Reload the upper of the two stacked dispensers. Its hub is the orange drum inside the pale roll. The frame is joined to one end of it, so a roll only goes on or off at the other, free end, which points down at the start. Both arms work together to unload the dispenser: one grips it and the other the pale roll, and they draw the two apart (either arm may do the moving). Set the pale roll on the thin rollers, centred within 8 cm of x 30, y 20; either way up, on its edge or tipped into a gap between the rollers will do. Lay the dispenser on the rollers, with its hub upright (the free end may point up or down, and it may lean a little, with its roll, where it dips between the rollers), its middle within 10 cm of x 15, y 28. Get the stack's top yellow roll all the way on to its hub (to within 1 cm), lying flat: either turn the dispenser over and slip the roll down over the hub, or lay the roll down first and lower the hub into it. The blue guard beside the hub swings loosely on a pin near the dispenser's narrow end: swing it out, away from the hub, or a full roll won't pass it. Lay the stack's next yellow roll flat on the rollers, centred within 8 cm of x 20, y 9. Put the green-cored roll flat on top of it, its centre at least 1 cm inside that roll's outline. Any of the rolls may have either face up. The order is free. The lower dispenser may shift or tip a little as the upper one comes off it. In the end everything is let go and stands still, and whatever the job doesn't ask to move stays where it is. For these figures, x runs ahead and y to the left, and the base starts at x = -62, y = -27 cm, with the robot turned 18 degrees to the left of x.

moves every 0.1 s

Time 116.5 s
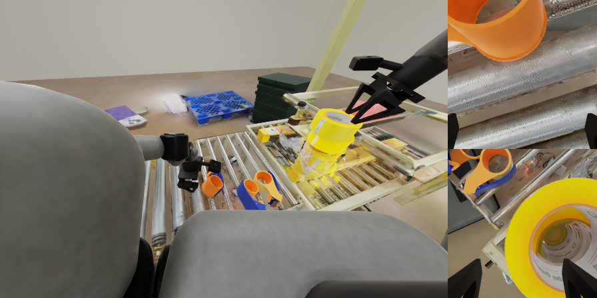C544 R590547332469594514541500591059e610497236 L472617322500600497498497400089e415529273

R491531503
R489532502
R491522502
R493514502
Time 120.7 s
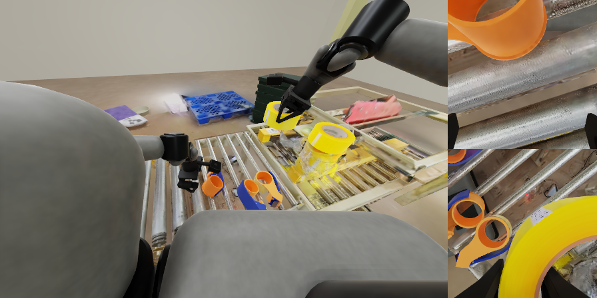C544 R549560350468594512537500593026e612518278 L472617322500600497498497400089e415529273

R482517506500497500490
R477516512503496500490
R472528511500495500490
R482524504498497500490
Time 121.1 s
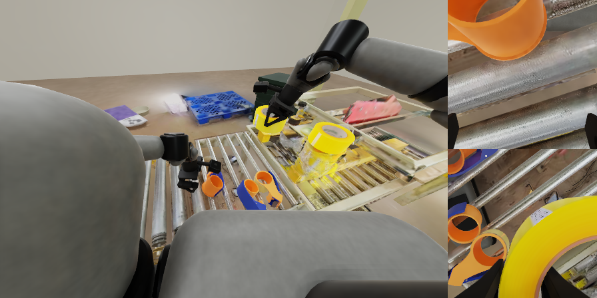C544 R540568353467594510532501595026e607522285 L472617322500600497499497400089e415529273

R482522505500498499490
R479522510501497499490e487509517
R473529510500495500490e484512520
R481521504499496500490
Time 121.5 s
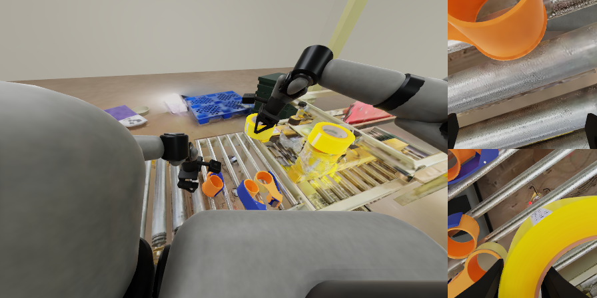C544 R533577356467594508529502596026e603527292 L472617322500600497499497400089e415529273

R480516507501497500490
R477522511502496500490
R472529510501495500490
R480523503499496500490
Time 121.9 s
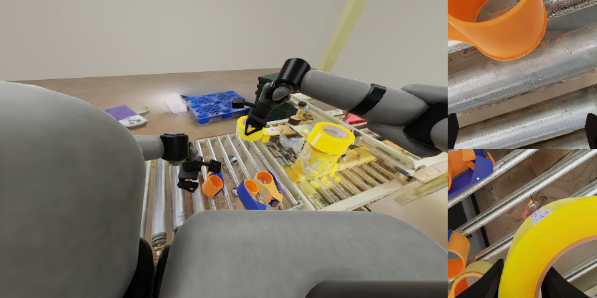C544 R525584360467594508525501597026e598531298 L472617322500600497499497400089e415529273

R481521504500497500490
R478522510501496500490
R471528509501495500490
R478522501499496500490
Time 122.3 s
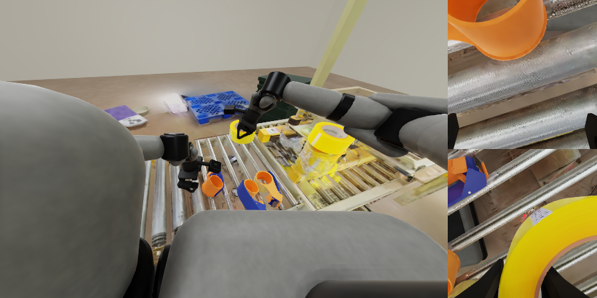C544 R518592364467594507522501597026e591536302 L472617322500600497499497400089e415529273

R479520503500496500490
R477522509501496500490
R472528509500495500490
R478522501499496500490
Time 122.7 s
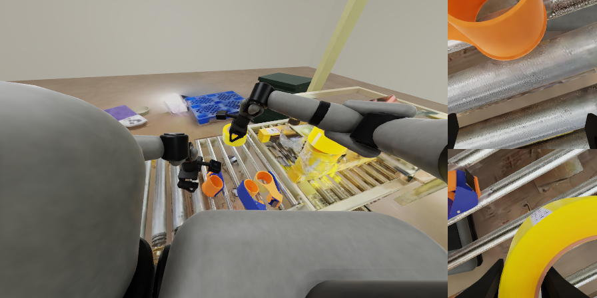C544 R510600368467594506519501598026e584541307 L472617322500600497499497400089e415529273

R478521501500496501490
R475523506501495501490
R471528508500495500490
R478520501499496500490
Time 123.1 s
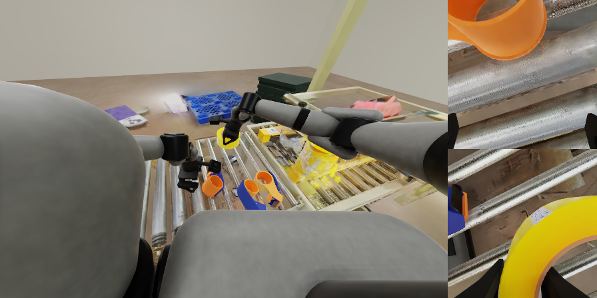C544 R504607372466594506516500599026e578545309 L472617322500600497498497400089e415529273

R477519500499495500490
R475523505500495500490
R472526505500495500490
R477520499499495501490
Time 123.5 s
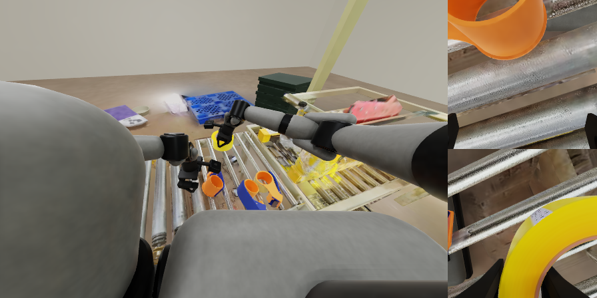C544 R496616376466594504512500599026e568549312 L472617322500600497498497400089e415529273

R482518497500496500490
R487518499500497500490
R489519498
R491517497
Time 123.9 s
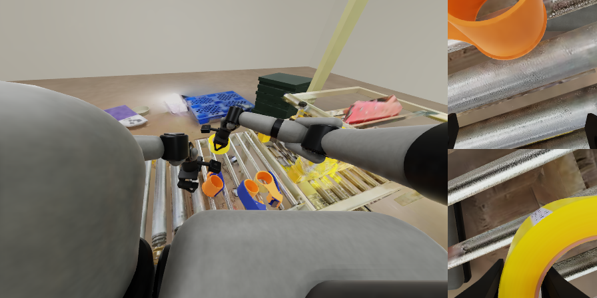C544 R492622376466594502510501599026e563552312 L472617322500600497498497400089e415529273

R491513497
R491510497501497500490
R491509497501497500490
R492510498
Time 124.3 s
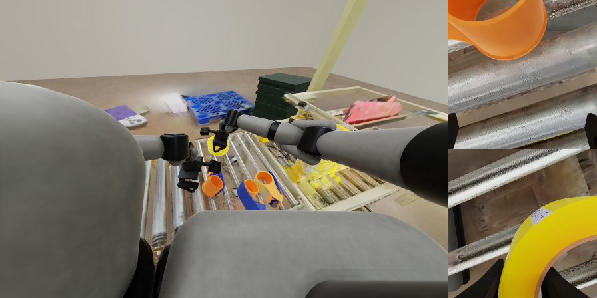C544 R491625377466594502509501600026e561553312 L472617322500600497498497400089e415529273

R492510498
R493510498
R494506498
R494503497
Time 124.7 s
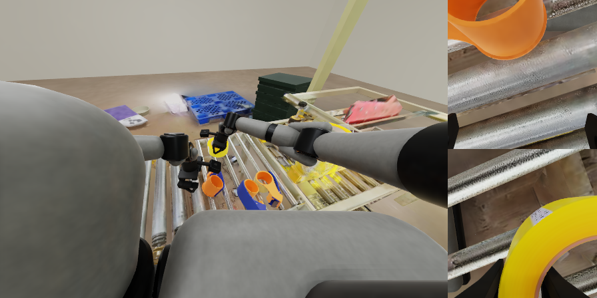C544 R491628377466594501509502600026e560554312 L472617322500600497498497400089e415529273

R494501498
R494501498
R494501498
R495501498
R496502498
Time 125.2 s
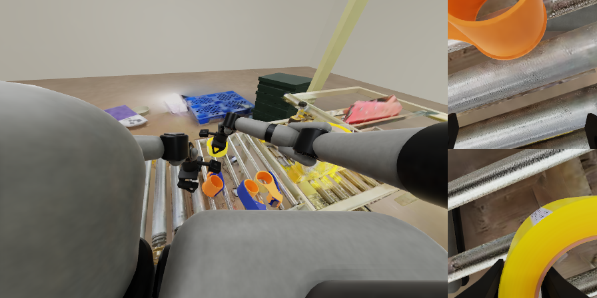C544 R490628377466594502509501600026e559554312 L472617322500600497498497400089e415529273

R497501498
R498500499
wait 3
R502502500
R504504500
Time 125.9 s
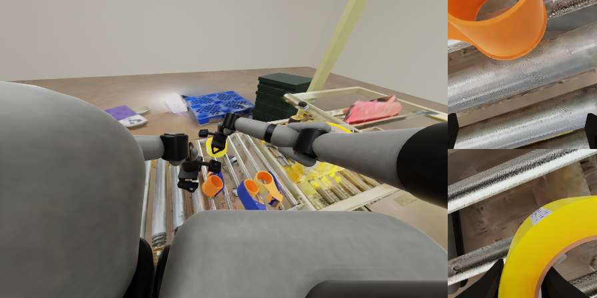C544 R489628377465594502508501600026e559555312 L472617322500600497498497400089e416529273

R505508500
R505511500
R505509500500500500525 Le504492502
R505505501499500500525 Le504492502
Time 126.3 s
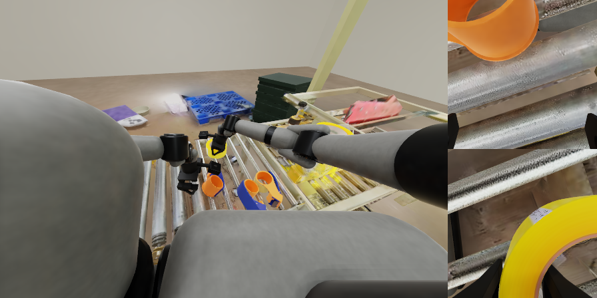C544 R489630376465594503507500600037e560556312 L472618320501600495499495400089e416528273

R504502501499501499522 L500497505
R505503500499501499505 L502498505
R505503500 L502501499
R505503499 L501501498
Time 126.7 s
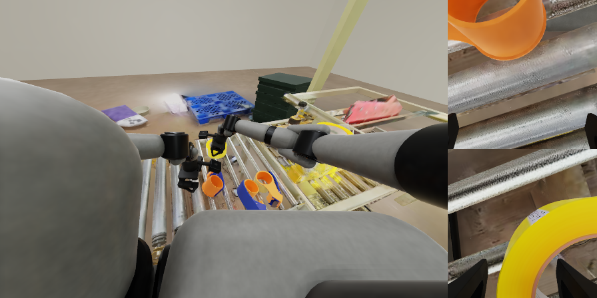C544 R488629377465593503506499600050e560556312 L472617322501600497498497400089e416528273

R504503499
R508488499
R513474499
R513469500
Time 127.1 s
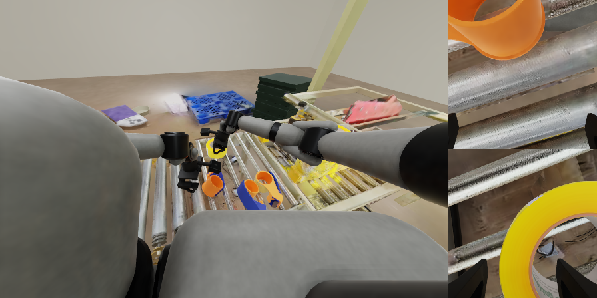C544 R492623377465594503507499600050e564553312 L472617322500600496498497400089e416527273

R519474495500500500510 L510496502502497498500
R526479490499500500510 L520491504504495496500e505498508
R533481490499501499506 L526488504505495495500e506499511
R533482489 L526487505506495495500
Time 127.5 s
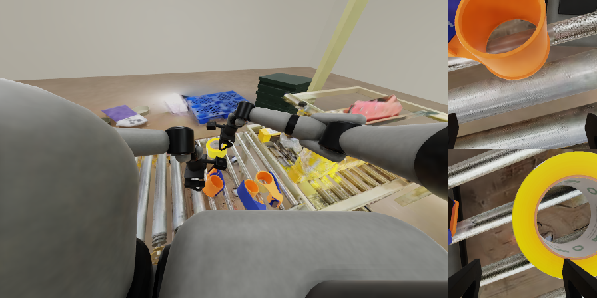C544 R500613374464593503507499600060e574547310 L479614324506600502505502400089e418528276

R531481487 L525487505506494495500
R530481487 L528489501504495495500
R531481488 L527491500504495495500e507508514
R531480488 L527490501505495495500e507507514
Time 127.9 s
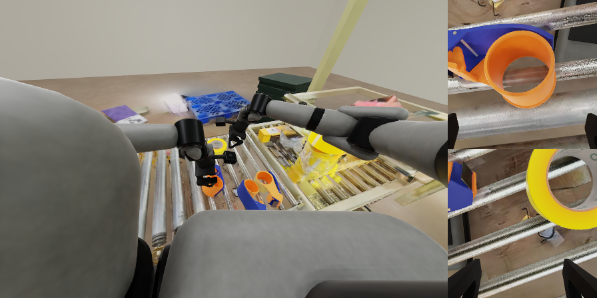C544 R511605369465594503507499600060e586541305 L490609325513599510514508401089e419533281

R531479488 L525488504505495496500
R531478488 L524490504505494495500
R530478488 L527495496504495494500
R529477489 L527497494503496495500e510519514
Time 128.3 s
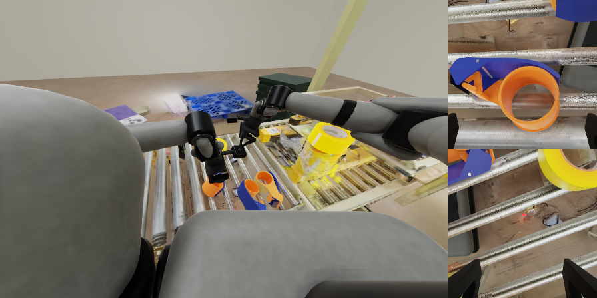C544 R522598364466594502507500600060e594535300 L497605327517597519523515404089e421540286

R528476490 L528497494502497496500e514510516
R528476490 L527495499503498497500
R527476490 L528496499503499497500
R528476489 L527500495
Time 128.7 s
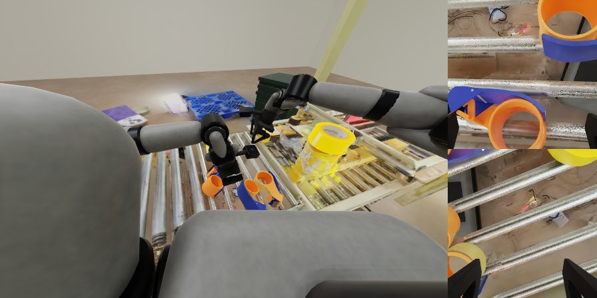C544 R534588360466594502507500600060e603527291 L510605324522595522527516405089e429541293

R527476488 L527503492501500498500e540399511
R528476489 L524495501505499499500e556385505
R527476489 L526493505507499499500e568400500
R527475489 L527497501506500500500e572422497
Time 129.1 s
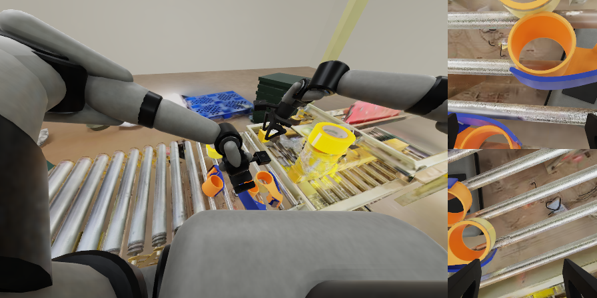C544 R545580355466594502507500600060e609520281 L519607321524594524531516406089e446512295

R527476488 L529496500506501500500e567447496
R528476488 L531498495504502499500
R528477488 L528503491
R527477488 L526505491501501499500e549483493
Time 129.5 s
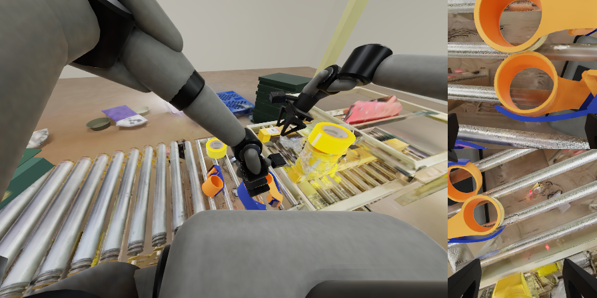C544 R557571351466594502508500600060e612513271 L531607319526592527532519407089e467498294

R528478488 L527503492502500499500e544487493
R516487492 L516502494
R505495497 L507502496
R497499498
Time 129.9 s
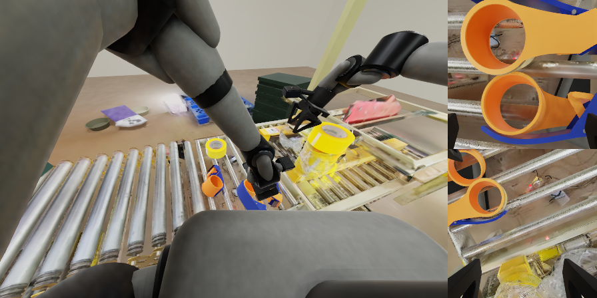C543 R560560351466594503508500600060e611504267 L533601319526592529532520407089e475488294

R496499497
R497499498
R498500499
hold
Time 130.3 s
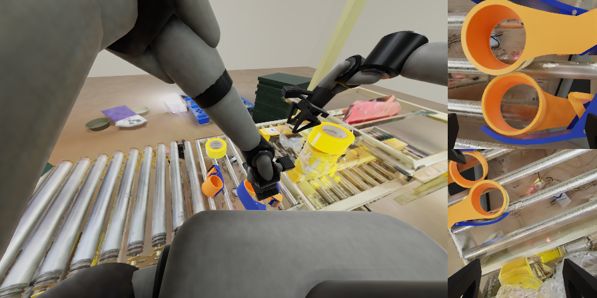C543 R559560351466594502507500600060e611504267 L533601319526592529532520407089e475488294

hold
Le493505499
Le488509498
L498502499e485512497
L497502497e483514496
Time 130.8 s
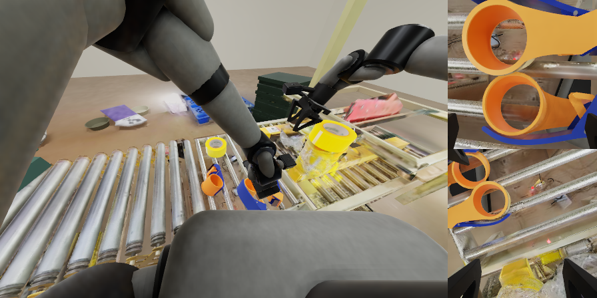C543 R559557350465594502506500600060e610504267 L533599319526592529532520407089e472488294

Le482516495
L499502500e483516495
Le484515495
R499498500 Le483515495
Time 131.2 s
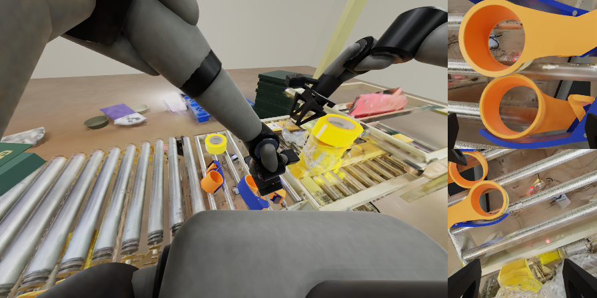C544 R560553349465594501504500600060e613504267 L535595318526592529534520408089e470488289

R500496499 L499496500e480516495
R500496500 L500497501e481518495
L498501500e484517496
Le485516496
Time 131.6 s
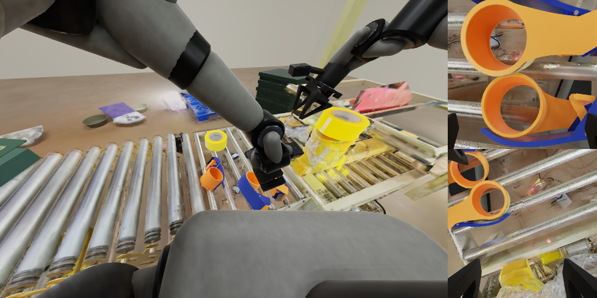C544 R558548344465594502508500600060e607503259 L532589313527592528531520407089e462488285

R500496500 L500497500e484516496
R500497500 L499497501e484516496
L499498500e486517497
L499498499e487517497
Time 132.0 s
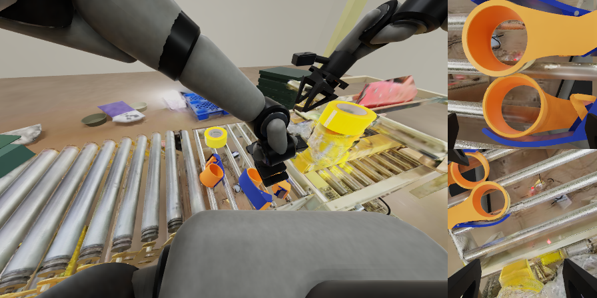C544 R562546349465594502506500600060e612506265 L536587318526592529532520407089e463491287

R500497500 L500498499e487516497
R500497501 L499498500e489515497
hold
R501497500 L500496500
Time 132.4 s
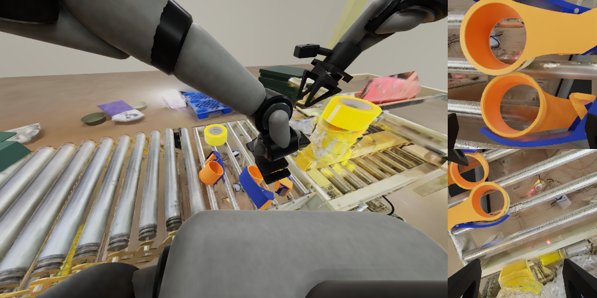C544 R561541346465594502507500600060e610504262 L535583315526592529531520407089e460489284

R501496500 L501495500
R500496500 L500497500
Le495504500
hold
